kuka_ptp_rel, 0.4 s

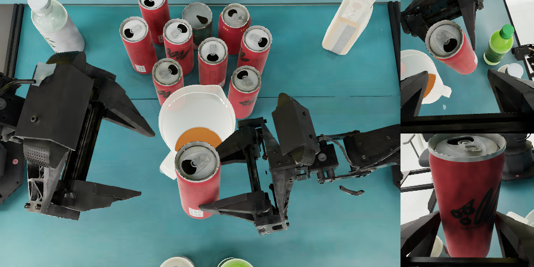R joints 10 -8 39 -1 -18 15, -79 5 263, -16 96 -21, 97 11 -23, 56. L joints -10 -22 12 -1 50 1, -70 78 374, -14 -75 -65, -98 18 1, 64. Camera -165 6 807, 28 1 -96, 0 -100 -1

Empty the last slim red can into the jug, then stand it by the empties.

R: PTP_REL {A1 -1.14, A2 1.26, A3 -0.31, A4 0.22, A5 -0.98, A6 14.93}
R: GRIP(43.2)
L: PTP_REL {A1 -0.12, A2 -6.50, A3 6.85, A4 0.44, A5 -8.25, A6 -0.48}
L: GRIP(64.6)
